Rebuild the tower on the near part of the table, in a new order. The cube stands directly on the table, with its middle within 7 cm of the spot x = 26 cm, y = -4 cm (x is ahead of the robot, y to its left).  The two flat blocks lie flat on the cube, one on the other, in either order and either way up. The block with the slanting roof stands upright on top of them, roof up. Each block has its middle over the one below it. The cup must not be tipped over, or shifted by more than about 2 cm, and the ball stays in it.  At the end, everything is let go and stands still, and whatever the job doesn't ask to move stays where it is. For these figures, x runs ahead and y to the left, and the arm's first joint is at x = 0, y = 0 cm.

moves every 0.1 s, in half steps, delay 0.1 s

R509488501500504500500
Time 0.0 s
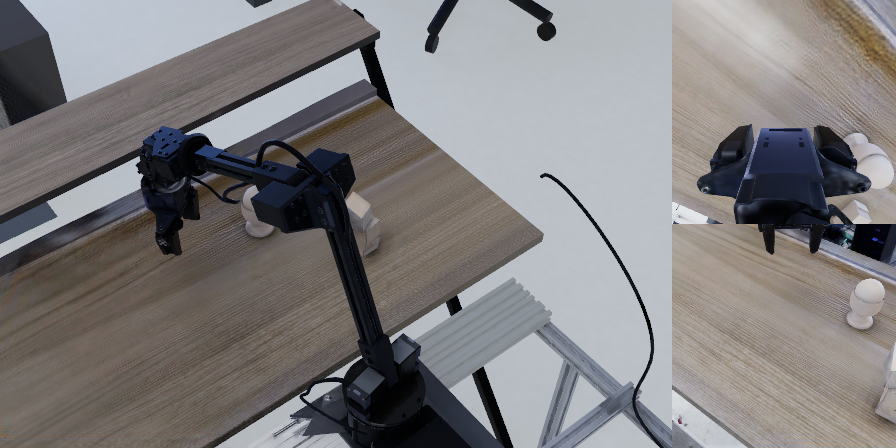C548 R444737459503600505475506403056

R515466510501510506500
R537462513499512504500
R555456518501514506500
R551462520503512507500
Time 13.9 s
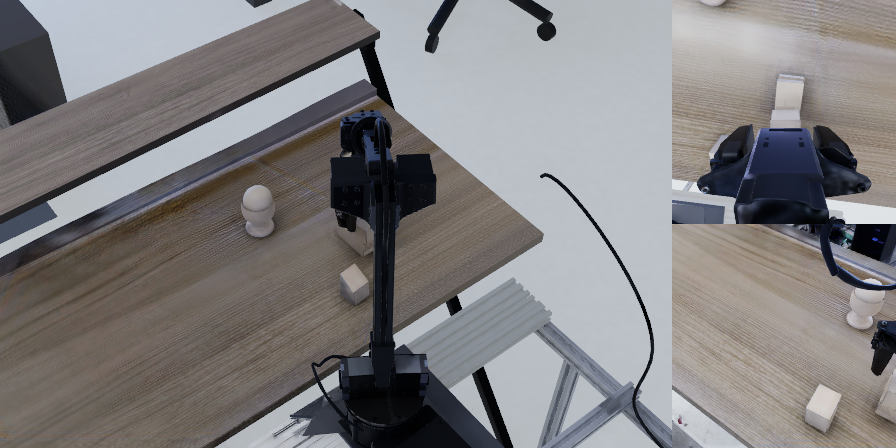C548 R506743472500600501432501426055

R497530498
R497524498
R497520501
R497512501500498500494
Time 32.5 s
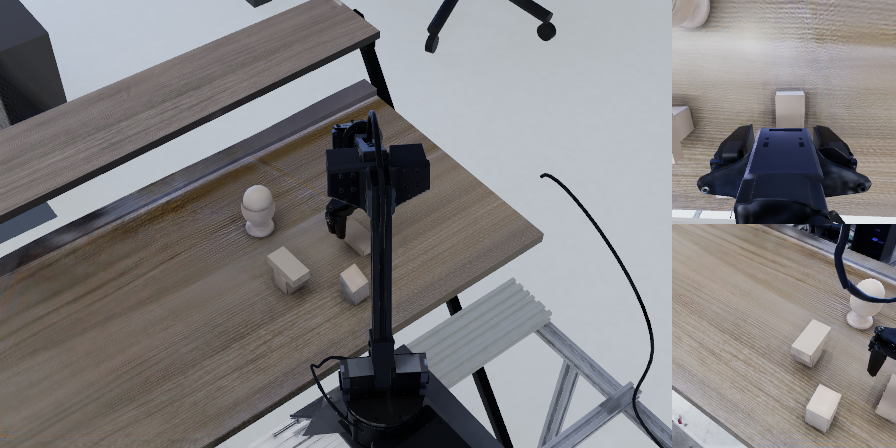C548 R503749474500600500423500436055

R506516502
R506516502
R504514501
R504510501
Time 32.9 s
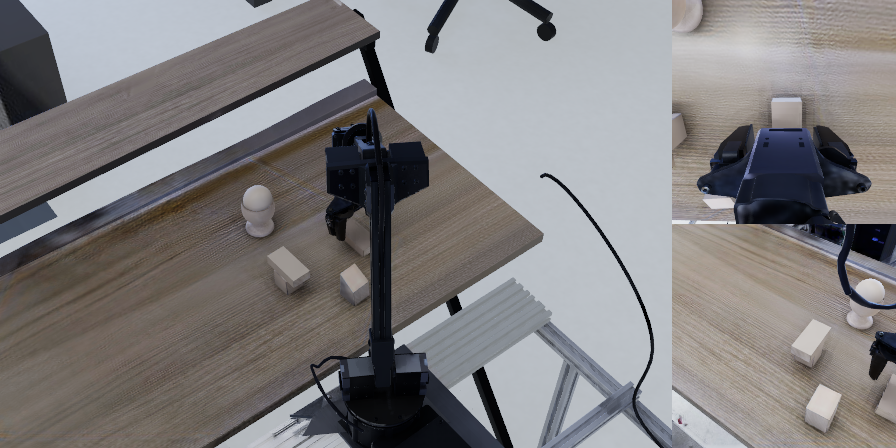C548 R503751475500600501423501436055

R506504499
R506502502
R506500502
R504500501
R504502501
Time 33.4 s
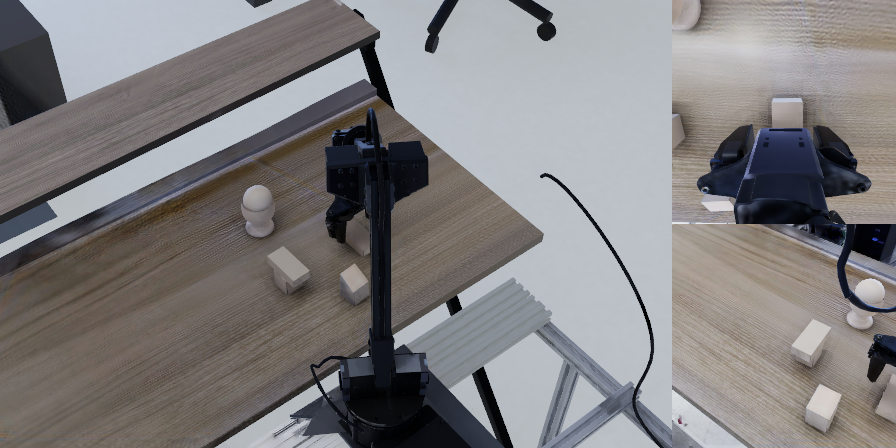C548 R504752475500600500423500436055

R504502501
R504500501
hold
hold
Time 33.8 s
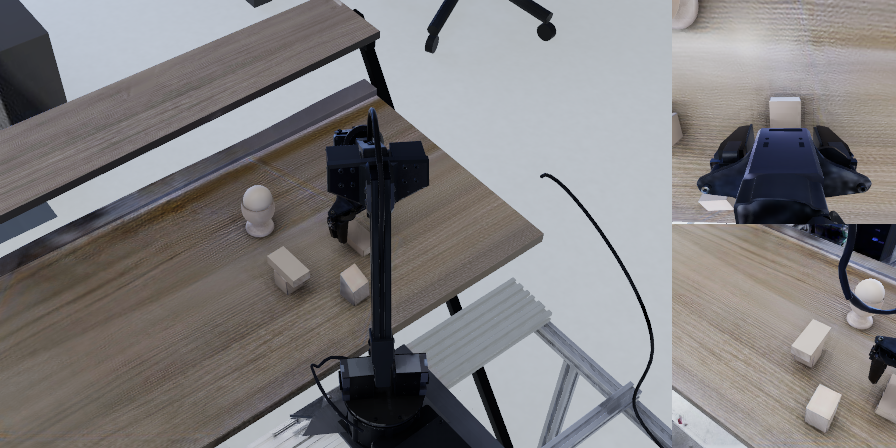C548 R504752475500600501424501436055

hold
R497514501
R494528501
R497530498
R495524497
R496512499498500499494
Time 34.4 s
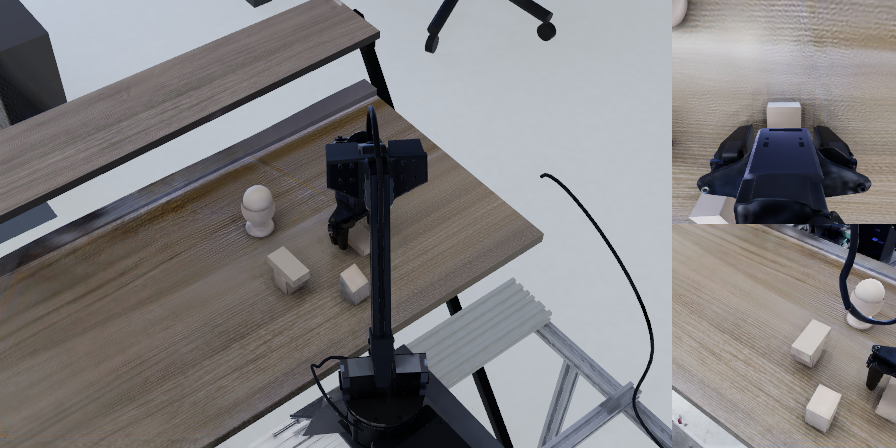C548 R504757476500600501424501436055

R497506498498500499494
R498500499500502500488
R499498502500502500488
R497500501500500500488
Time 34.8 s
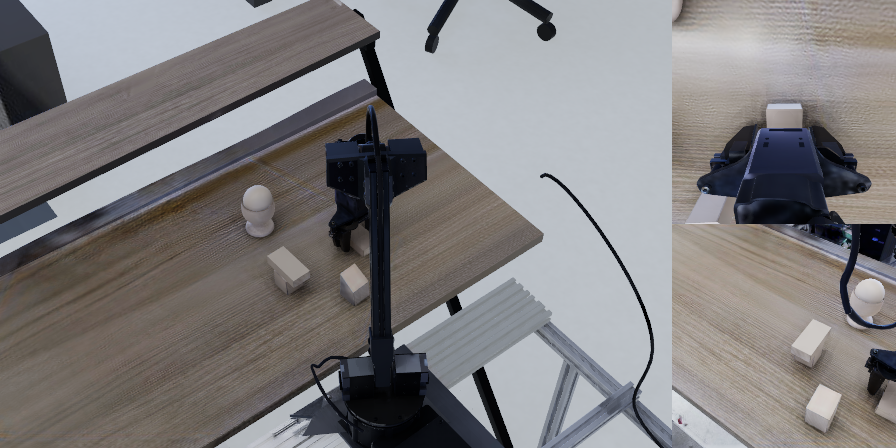C548 R504757475501600500423501436042

R497498501500500500488
R497500501500500500488
R499500502500500500488
R498500499500500500488
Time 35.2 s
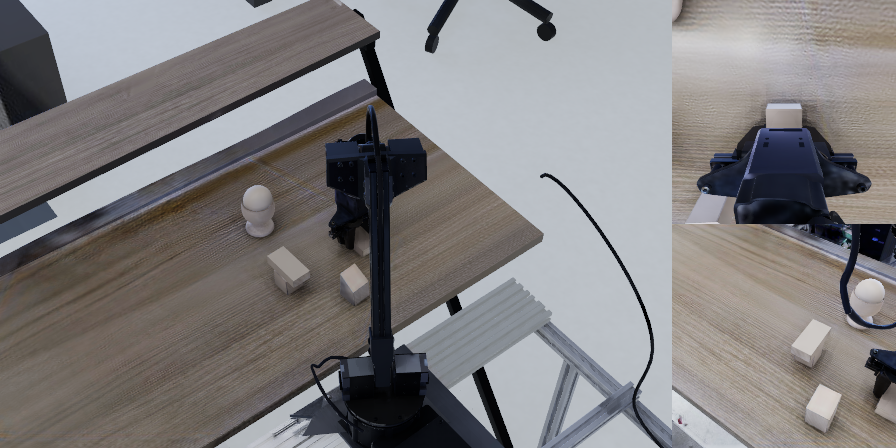C548 R504757475501600500423500436030

R500500500500500500494
R500500500500500500494
R500484500500500500494
R500472500500500500504
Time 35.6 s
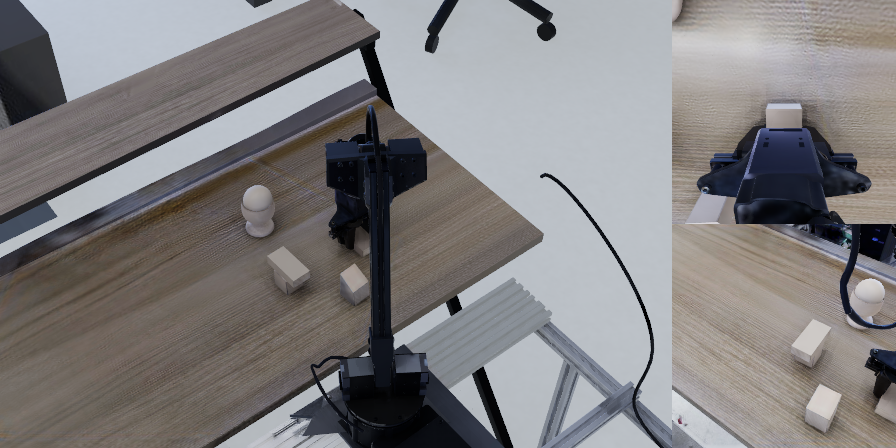C548 R504757475501600500423500436030

R500460500
R499452502
R499464504
R499482504
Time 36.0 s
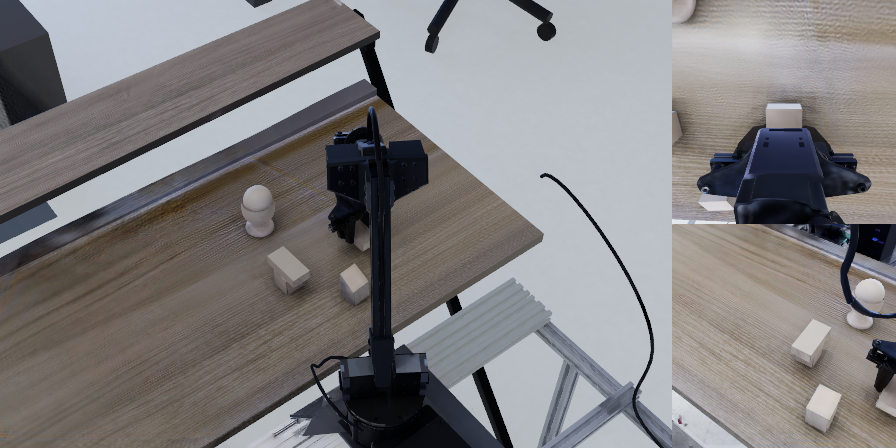C548 R504752475500600499423499436030

R500492500
R500494500
R500494500
R500492500
R499494502
hold
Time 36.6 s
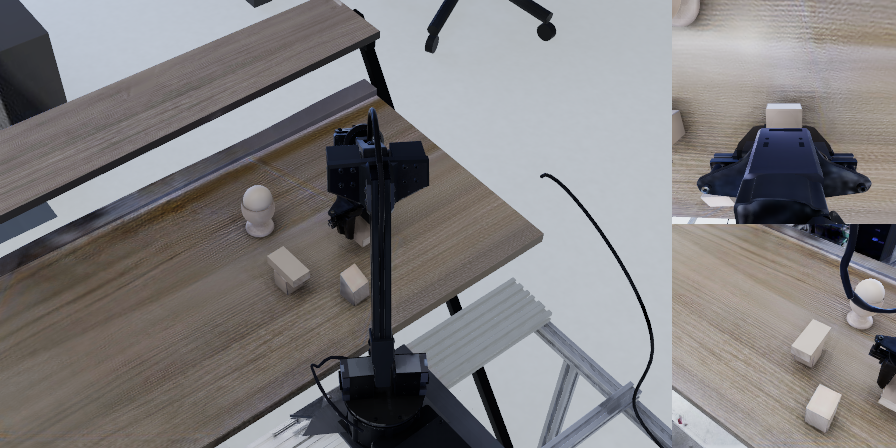C548 R504751475500600499423499436030

hold
hold
R495484494
R490468490
R471464478
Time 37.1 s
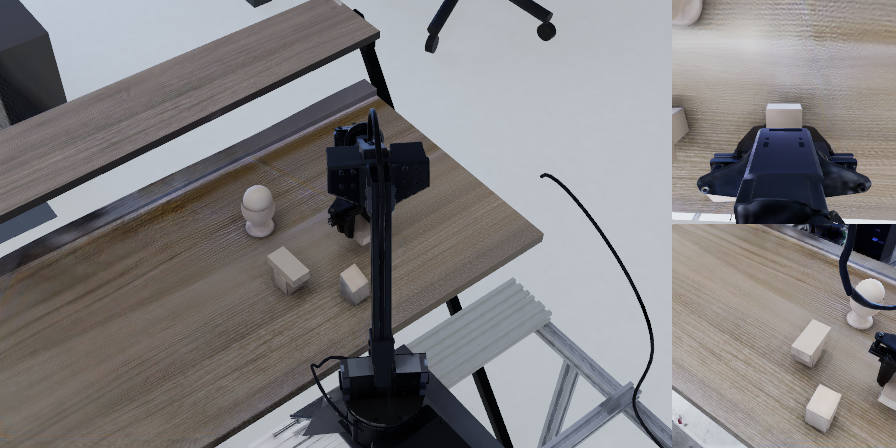C548 R504748474500600498422499437030

R453466466503498499500
R448470462503494499500
R445484456500492500500
R442492451500494500500
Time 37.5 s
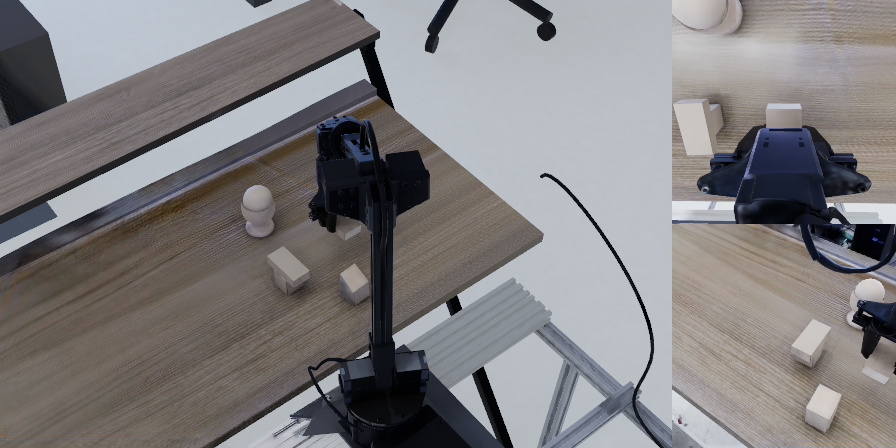C548 R496742468500600501422500438030

R438494448500494500500
R456496465500492500500
R463504470501492498500
R465512469
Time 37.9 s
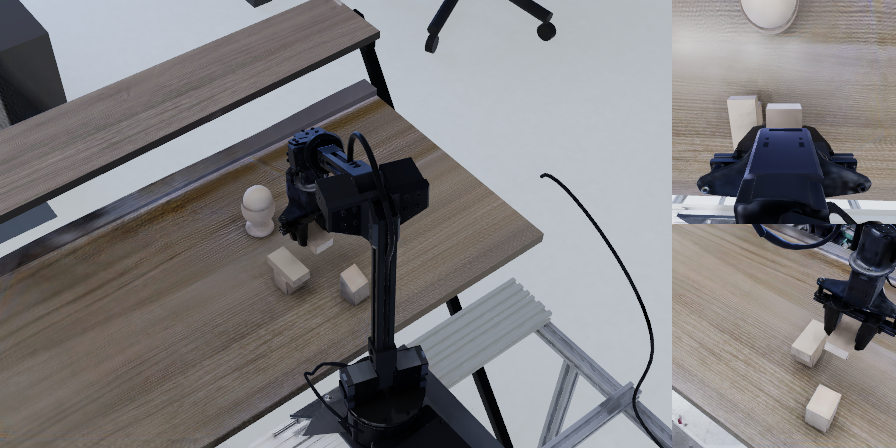C548 R487741461500600500422500438030

R465514469498494499500
R471510478500494500500
R478510483
R483508486
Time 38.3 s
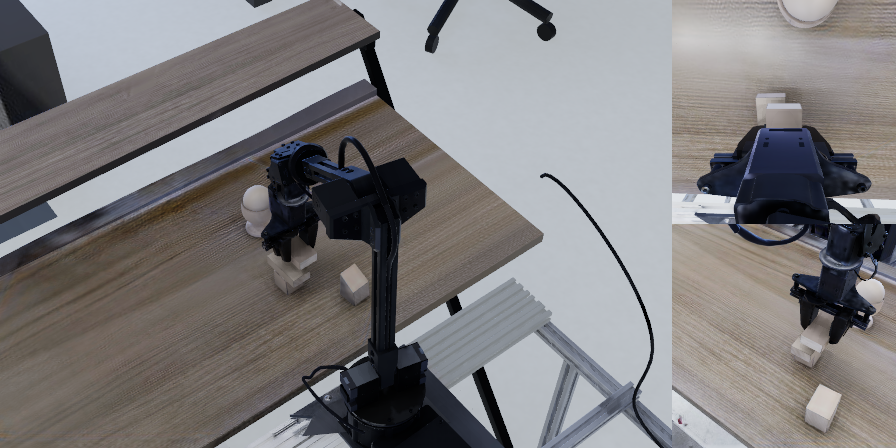C548 R482743456501600498423500436030

R490512490
R493516496
R495518497
R496520495
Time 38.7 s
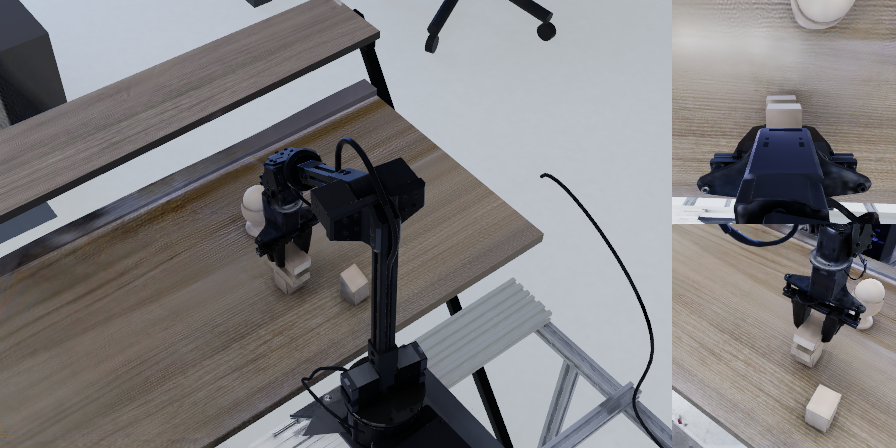C548 R481744455500600500423500436030

R496520495
R498516496
R498512496
R498510496
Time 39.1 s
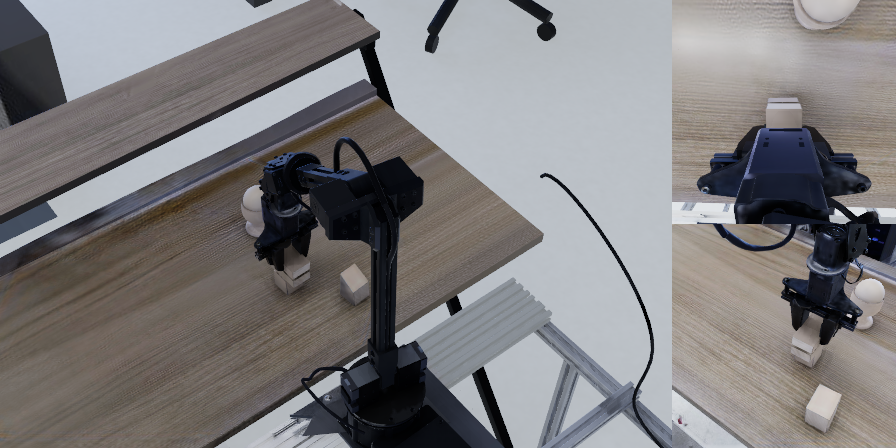C548 R480745455500600501423501436030

R499508497
R499508497
R498508499
R499506497
R499504497
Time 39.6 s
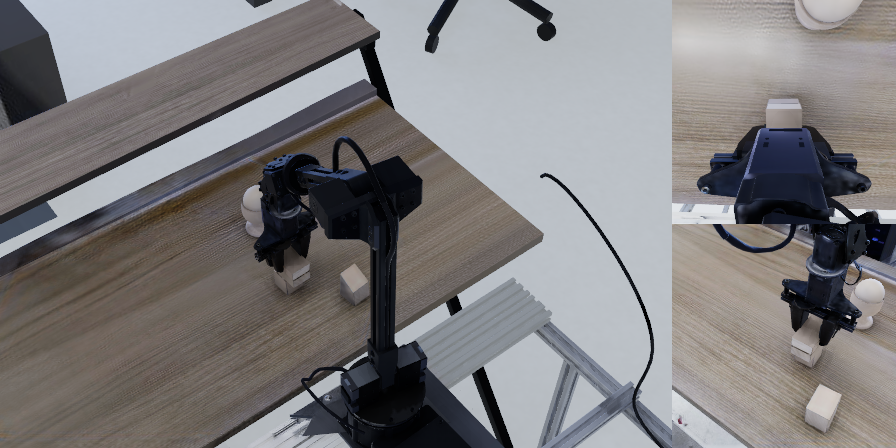C548 R480746455500600501424501435030

hold
hold
R500502500500498500514
R500502500500498500513
R500500500500500500508
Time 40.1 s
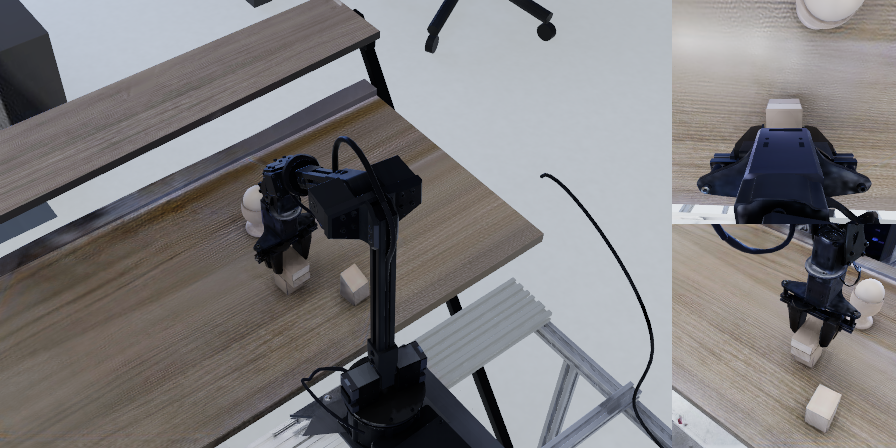C548 R480747455500600500424501435041

hold
hold
hold
R500482500500500500515
R500468500500500500515
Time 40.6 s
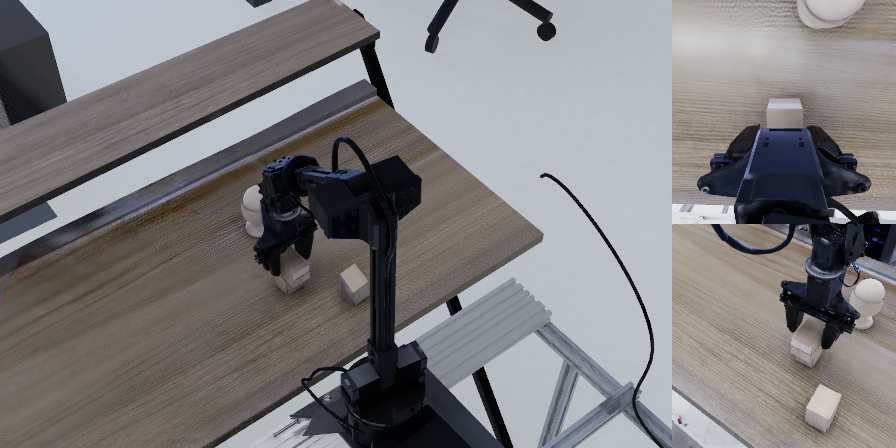C548 R480747454500600500424500435048

R521450497500500500508
R539436495
R559454492
R572478493
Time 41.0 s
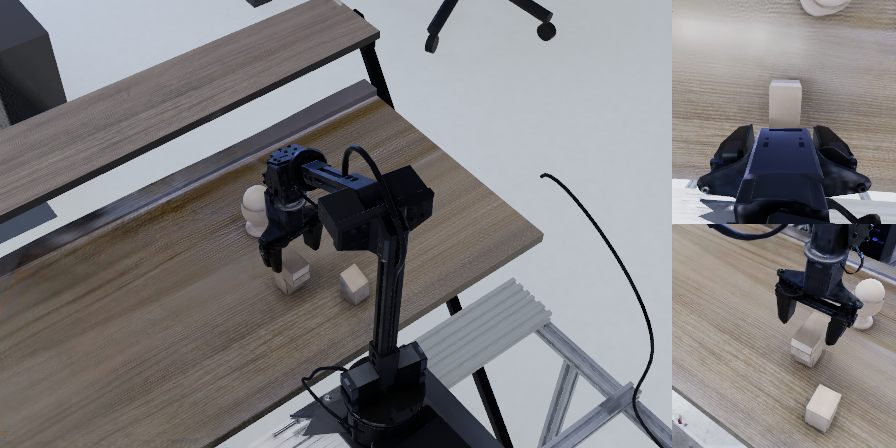C548 R484738453500600500426500433055

R577490490
R552492492
R542502495502504501500
R542512492
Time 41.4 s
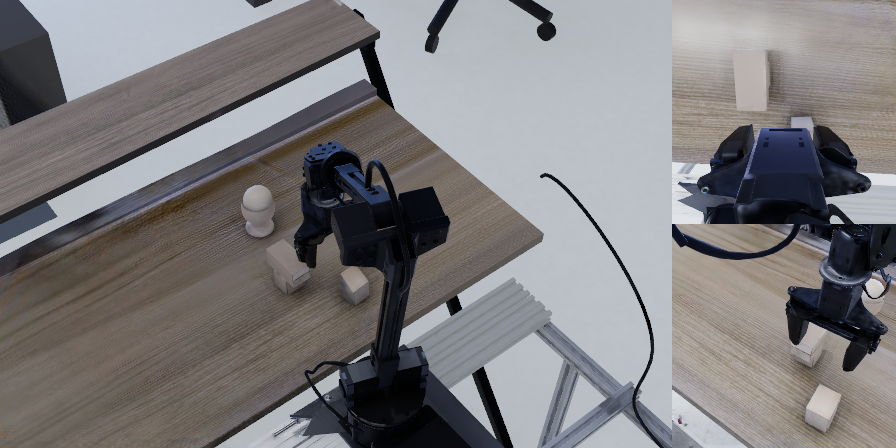C548 R495738451500600499426500433055

R542514492
R534510496
R526506498
R516508498
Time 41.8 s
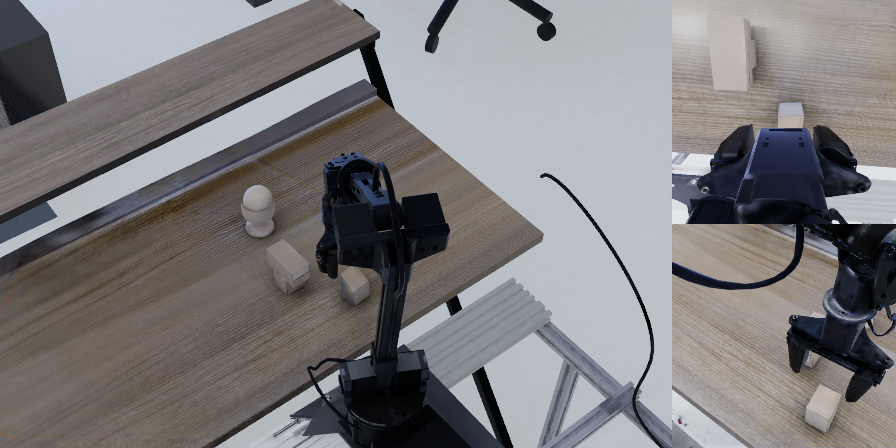C548 R502741449500600499426499433055

R508512498
R504512501
R504512501
R503512499
